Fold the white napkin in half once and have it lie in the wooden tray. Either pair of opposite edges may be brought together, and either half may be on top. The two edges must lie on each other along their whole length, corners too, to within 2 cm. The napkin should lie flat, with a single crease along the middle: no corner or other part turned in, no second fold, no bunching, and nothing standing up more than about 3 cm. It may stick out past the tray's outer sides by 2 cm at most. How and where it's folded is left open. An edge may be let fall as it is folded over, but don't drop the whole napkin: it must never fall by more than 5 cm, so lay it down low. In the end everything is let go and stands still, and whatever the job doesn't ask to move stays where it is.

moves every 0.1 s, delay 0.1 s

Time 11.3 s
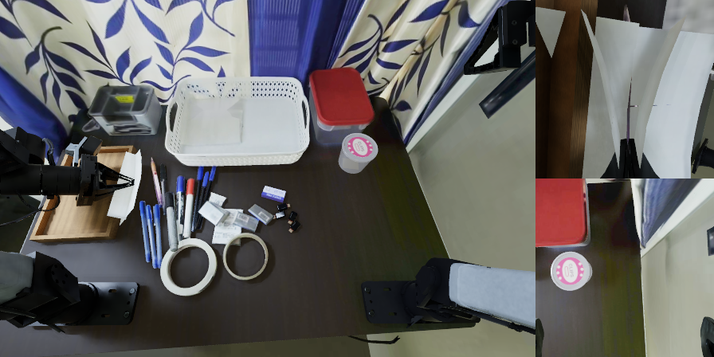C561 R580558322499589546600500503098 L423626311575559529556419517002

L454494499510505503500
L457501495507506507500
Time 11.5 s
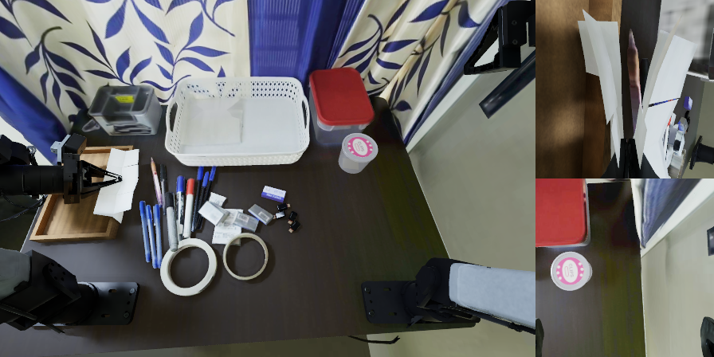C561 R580558322499589546600500503098 L411625314575556534557418510002

L467502490503506506500
L470503489501505505500
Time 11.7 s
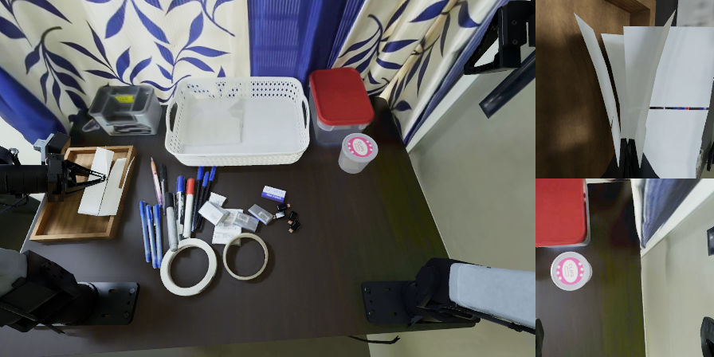C561 R580558322499589546600500503098 L406626314573559534560420508002

L473504490501504504500
L477503492500503503500
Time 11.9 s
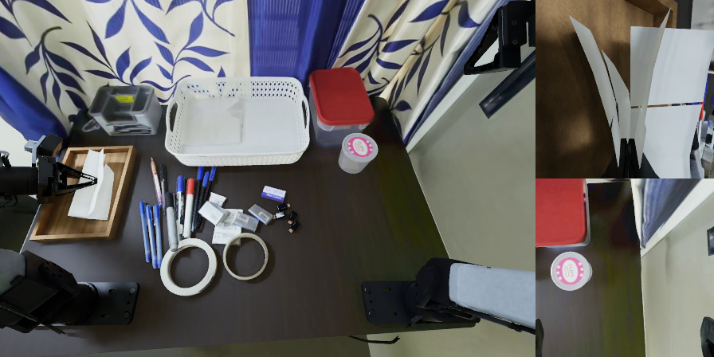C561 R580558322499589546600500503098 L400628313571562533564423507002

L488499493500503500514
L495495494500502499508
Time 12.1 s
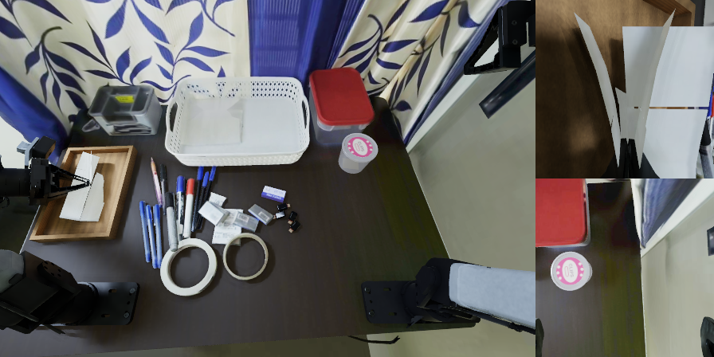C561 R580558322499589546600500503098 L396629312570564533566425507004

L500491495500501498511
L499490496500501498506
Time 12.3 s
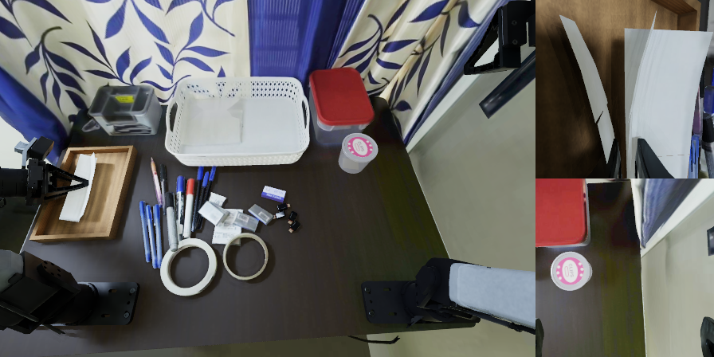C561 R580558322499589546600500503098 L395629312570564532566425506012

L493485496501500497507
L485481496
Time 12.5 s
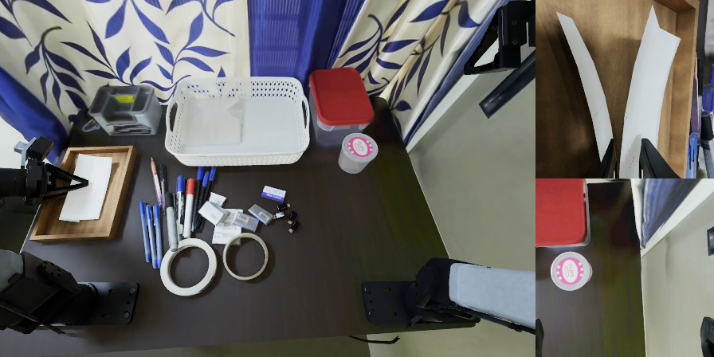C561 R580558322499589546600500503098 L395629311570565531566425506017

L481472496501500498507
L481466495500501498506
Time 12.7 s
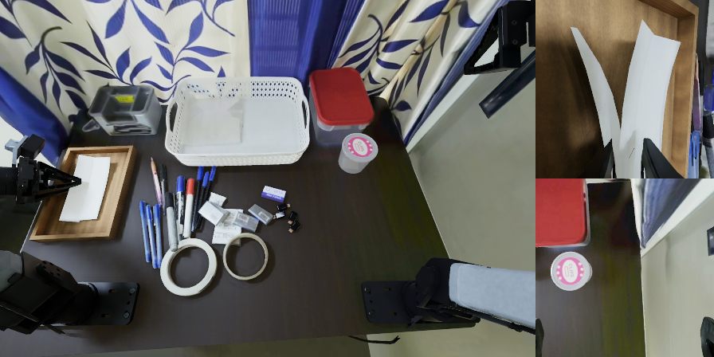C561 R580558322499589546600500503098 L391627312568566532568427506020

L485457494499501502519
L488450492498501505517
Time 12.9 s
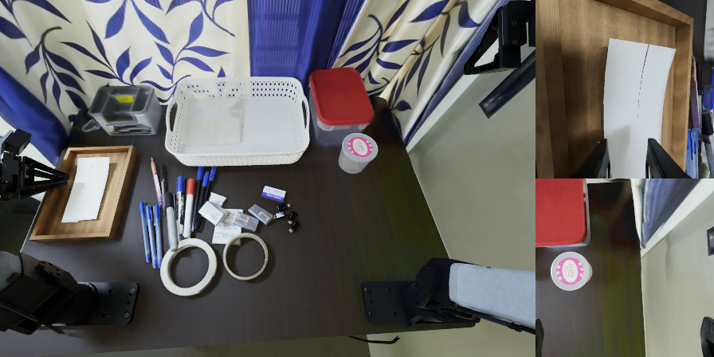C561 R580558322499589546600500503098 L386623312567567533570429505028

L494449491498500507517
L496451492499500507509
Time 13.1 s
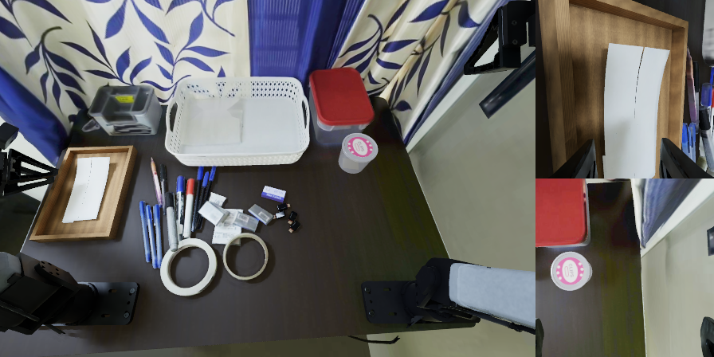C561 R580558322499589546600500503098 L383618312564571531573432505042

L501465492499499502505
L505479493
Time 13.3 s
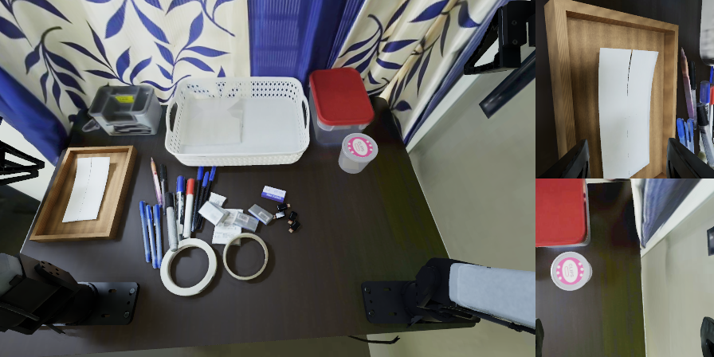C561 R580558322499589546600500503098 L381612312559574531577437504048

L507487494498498496500
L506488495499498497500
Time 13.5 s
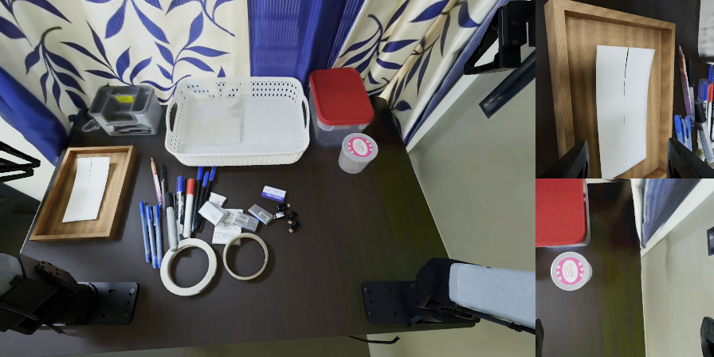C561 R580558322499589546600500503098 L381611311559575530577437505049

L505488496500498497500
L505488497501499497500
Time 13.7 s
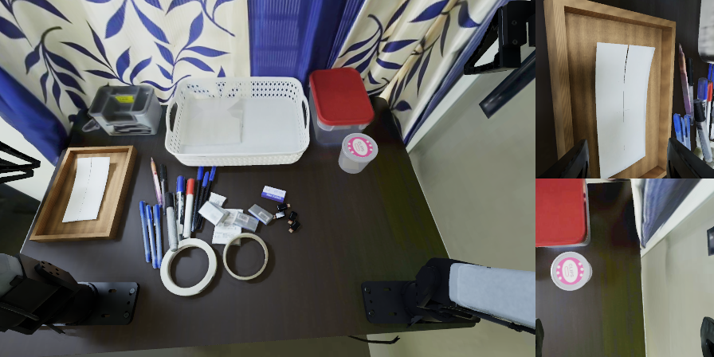C561 R580558322499589546600500503098 L381611311559575529577437506049

L504488498
L503490500
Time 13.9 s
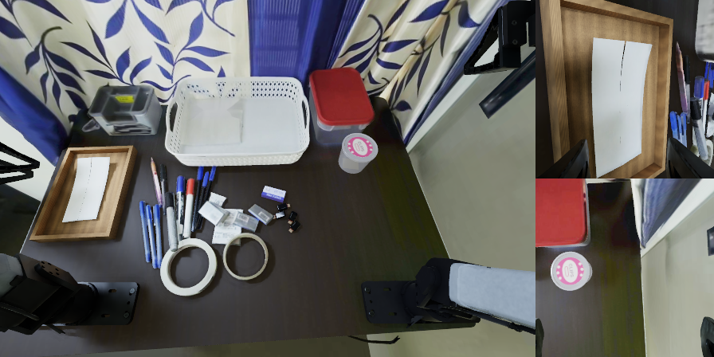C561 R580558322499589546600500503098 L382610310560574529576436507049

L502492502
L501495503
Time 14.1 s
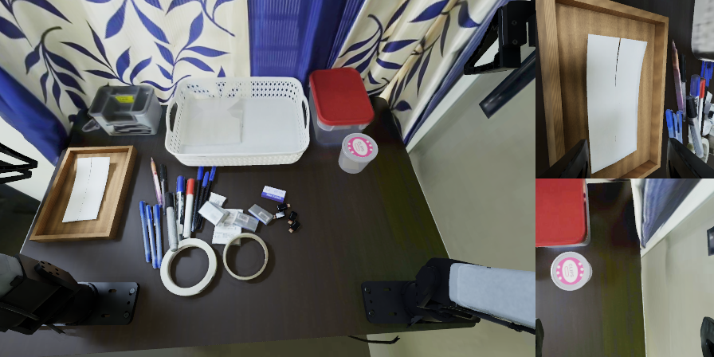C561 R580558322499589546600500503098 L382608309560574529576435507049

L500498503
L500500502
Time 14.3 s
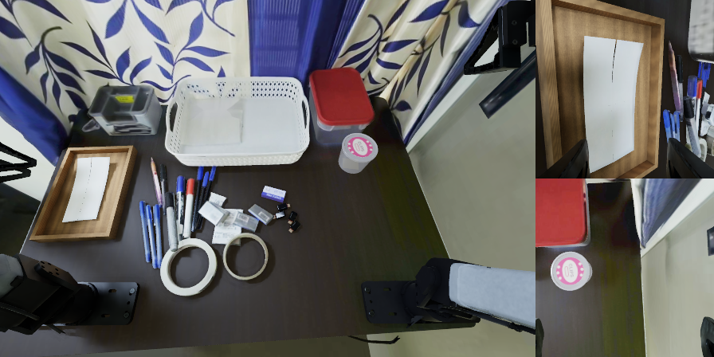C561 R580558322499589546600500503098 L382608310561574530576435507049

hold
hold
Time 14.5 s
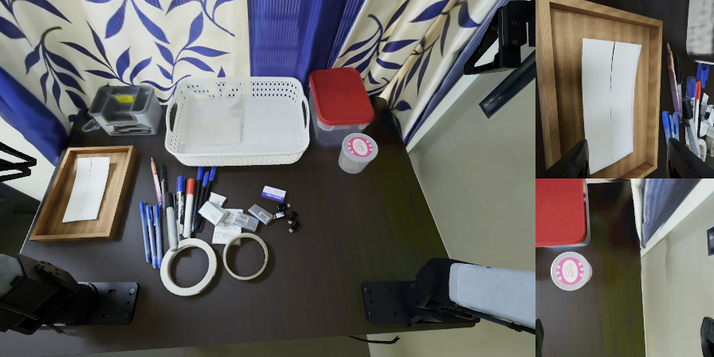C561 R580558322499589546600500503098 L383607310561573530575435506049

hold
hold
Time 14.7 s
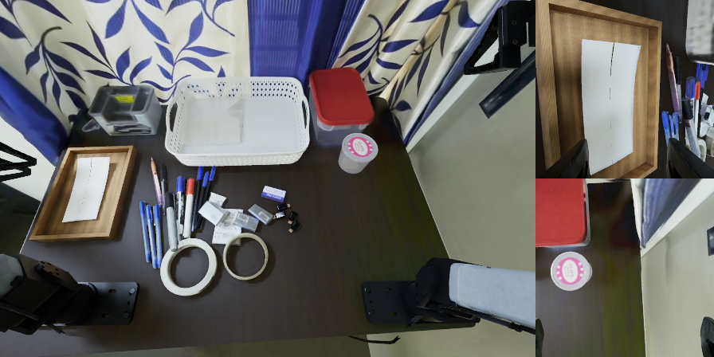C561 R580558322499589546600500503098 L383607310561573531575435506049

hold
hold
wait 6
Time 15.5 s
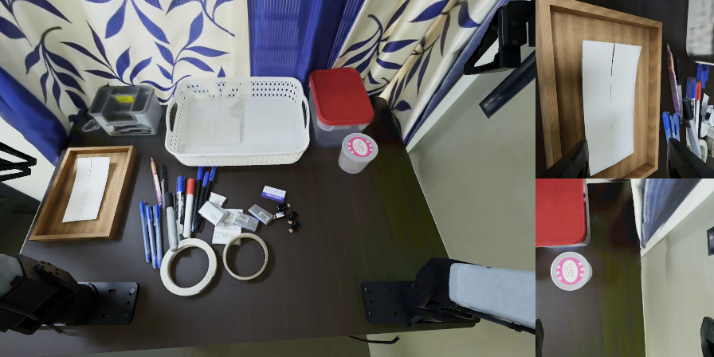C561 R580558322499589546600500503098 L382607310561573531576435506049

hold
hold
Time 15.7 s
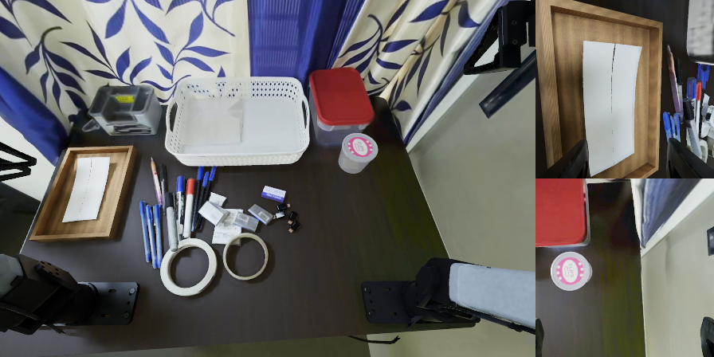C561 R580558322499589546600500503098 L382607310561573531576435505049

done
